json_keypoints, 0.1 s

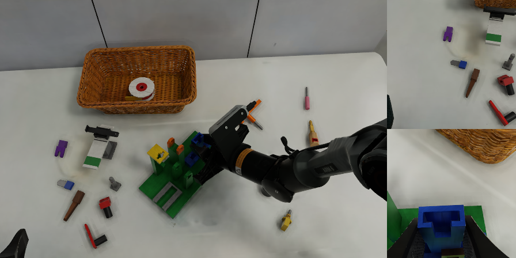R 333 -28 67, 63 59 -50, 70 -72 3, 28. L 110 302 236, 83 -1 -55, -2 -100 -2, 100. Camera -1 15 684, 52 -4 -85, -9 -100 0
{"right": {"points": [256.8, -99.7, 127.0, 316.0, -11.2, 66.7, 349.4, -45.5, 68.2]}, "left": {"points": [10.5, 303.2, 302.1, 109.3, 242.5, 234.7, 111.6, 362.3, 236.7]}}

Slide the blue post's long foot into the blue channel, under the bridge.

{"right": {"points": [248.8, -93.8, 126.9, 316.2, -13.6, 67.4, 330.2, -27.9, 67.5]}, "left": {"points": [10.6, 303.1, 302.2, 109.3, 242.5, 234.8, 111.6, 362.2, 236.8]}}
